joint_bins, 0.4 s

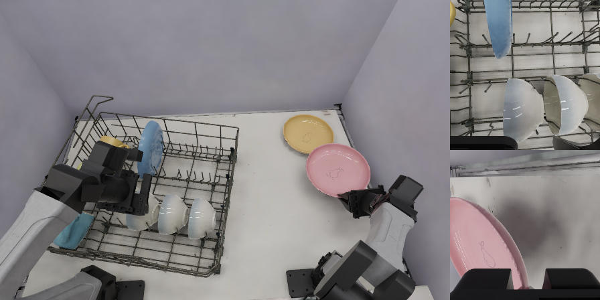R joints -48 61 34 -32 -25 46, 222 -401 86, 62 -5 -78, -78 -7 -62, 6. L joints -26 63 67 -69 -1 -12, 180 209 183, 37 -17 -91, -26 -96 7, 74. Camera -105 -21 844, 57 -3 -82, -6 -100 0

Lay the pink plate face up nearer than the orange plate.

118 129 126 120 120 119 0 128 128 129 128 128 128 255
